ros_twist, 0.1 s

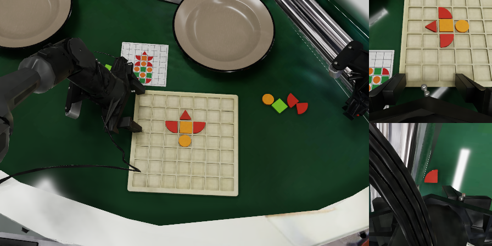R 428 -359 40, 8 -2 -100, -83 56 -8, 39. L 344 99 22, 4 -50 -86, -100 -9 0, 76. Camera -7 -1 865, 37 0 -93, 12 -99 5

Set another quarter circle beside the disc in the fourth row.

right_twist: {linear: {x: -0.006, y: 0.000, z: -0.035}, angular: {x: 0.01, y: 0.10, z: 0.03}}
right_gripper: {position: 0.039}
left_twist: {linear: {x: 0.004, y: 0.000, z: 0.000}, angular: {x: -0.05, y: 0.00, z: 0.00}}
left_gripper: {position: 0.076}
